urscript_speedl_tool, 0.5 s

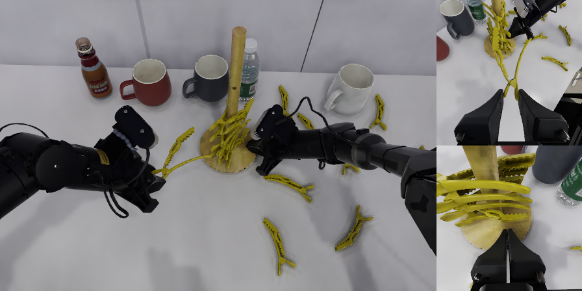R 91 672 417, -61 69 39, 51 -3 86, 0. L -100 533 266, 45 83 32, 64 -5 -76, 23. Camera 695, 2 85 53, 100 -2 0

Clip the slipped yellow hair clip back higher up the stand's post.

speedl(in_tool([0.000, 0.000, 0.000, 0.00, 0.00, 0.00]), a=5) # right
rq_move(255) # right
speedl(in_tool([0.085, 0.103, 0.043, 0.33, -0.15, -0.48]), a=5) # left
rq_move(255) # left
